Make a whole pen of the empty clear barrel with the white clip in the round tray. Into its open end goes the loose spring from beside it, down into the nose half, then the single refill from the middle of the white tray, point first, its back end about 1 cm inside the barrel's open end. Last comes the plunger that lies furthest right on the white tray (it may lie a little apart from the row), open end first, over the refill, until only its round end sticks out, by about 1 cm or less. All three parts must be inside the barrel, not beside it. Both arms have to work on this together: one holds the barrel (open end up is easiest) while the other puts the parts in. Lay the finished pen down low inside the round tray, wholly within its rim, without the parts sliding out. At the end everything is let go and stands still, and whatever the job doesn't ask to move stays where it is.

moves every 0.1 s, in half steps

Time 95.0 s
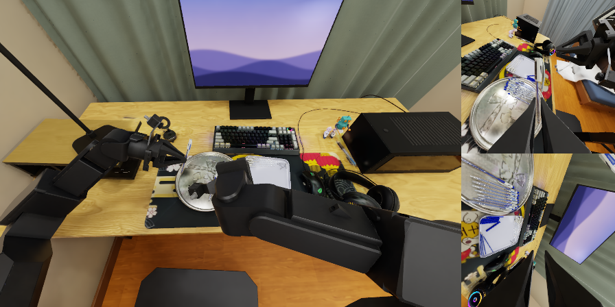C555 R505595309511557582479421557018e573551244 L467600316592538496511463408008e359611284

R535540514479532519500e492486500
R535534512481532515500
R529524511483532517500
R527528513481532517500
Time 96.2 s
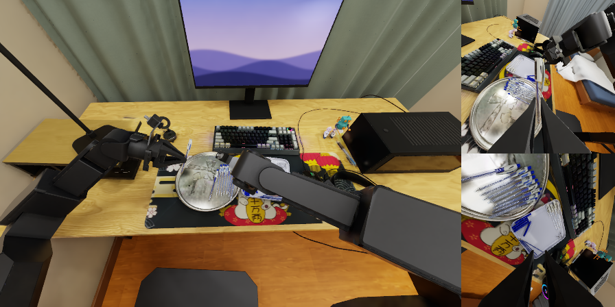C555 R518617312520590538551457575018e571554249 L467600316592538496511463408008e359611284

R518548505477532517500e497512516
R518546505479532517500e497512516
R518546507479532517500
R512548505479532519500
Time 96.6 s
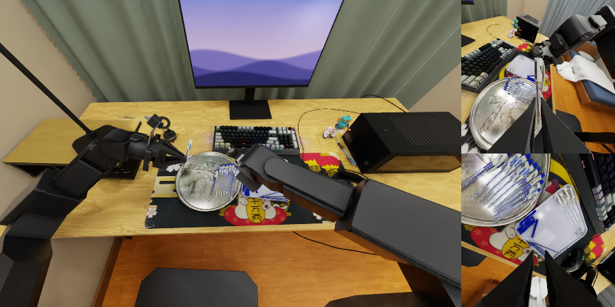C555 R521625312514597520571476566018e571557252 L467600316592538496511463408008e359611284

R512548505479532519500
R510542504481530517500
R508526506488520511500
R506522506492512508500
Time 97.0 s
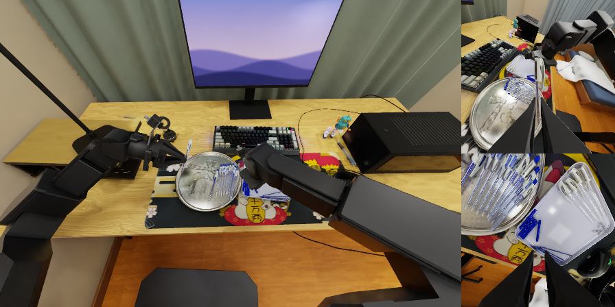C555 R522632312507599508582490556018e571561254 L467600316592538496511463408008e359611284

R504522504492512508500
R506524502492512506500
R506522502494510506500
R506520500494510506500
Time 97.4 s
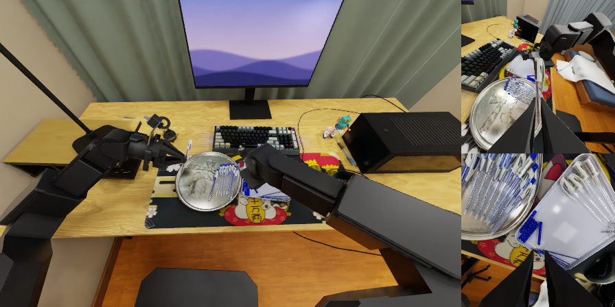C555 R522635312504600504585495552018e571563256 L467600316592538496511463408008e359611284

R508520500494510506500
R508520502494510506500
R506518502494510504500
R506512502496506502500
